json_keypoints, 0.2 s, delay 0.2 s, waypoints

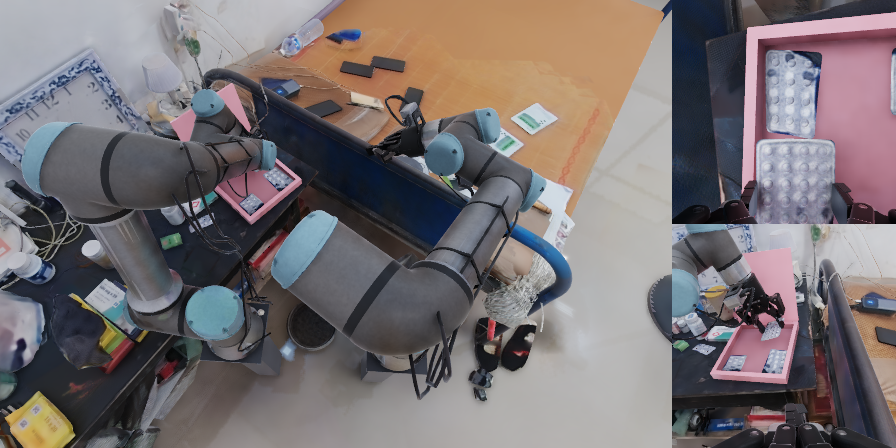R 438 -120 267, 26 72 -65, 86 -47 -18, 1. L 549 251 63, 21 -17 -96, -74 61 -27, 63. Camera -196 -50 1042, 47 1 -88, 6 -100 2
{"right": {"points": [406.9, -206.0, 344.1, 429.3, -114.9, 268.5, 447.1, -124.8, 264.8]}, "left": {"points": [523.7, 272.1, 178.4, 518.1, 276.6, 51.5, 580.0, 225.6, 74.4]}}

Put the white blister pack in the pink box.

{"right": {"points": [406.0, -206.0, 343.8, 429.0, -114.9, 268.4, 447.2, -125.1, 264.6]}, "left": {"points": [530.0, 273.2, 169.7, 539.8, 265.6, 48.4, 571.6, 238.8, 60.3]}}
